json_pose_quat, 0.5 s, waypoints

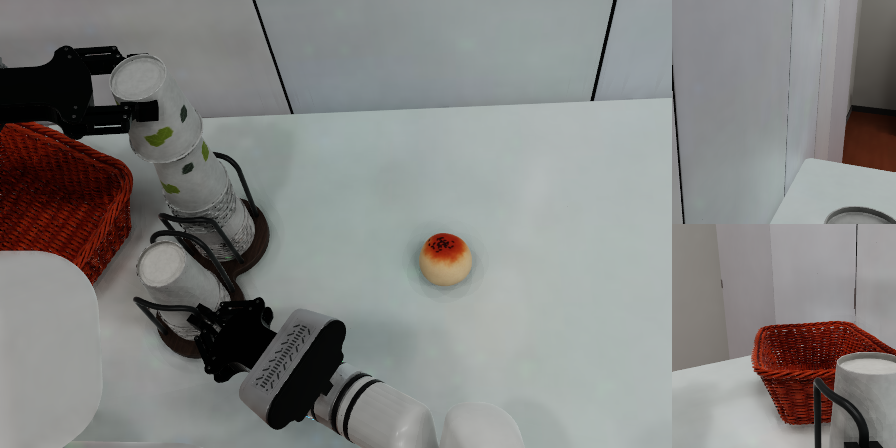R 281 72 96, 48 84 -26, 87 -50 0, 6. L 420 89 302, 31 -89 -34, -94 -33 2, 50. Camera 5 -195 806, 47 16 -87, 7 -99 -15
{"right": {"position": [0.281, 0.072, 0.096], "rotation": [0.305, -0.687, -0.395, -0.527], "gripper": 0.006}, "left": {"position": [0.420, 0.089, 0.302], "rotation": [0.336, 0.672, -0.470, 0.464], "gripper": 0.050}}

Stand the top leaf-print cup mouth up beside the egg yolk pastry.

{"right": {"position": [0.280, 0.069, 0.096], "rotation": [0.303, -0.687, -0.393, -0.531], "gripper": 0.033}, "left": {"position": [0.421, 0.090, 0.312], "rotation": [0.387, 0.722, -0.391, 0.420], "gripper": 0.007}}
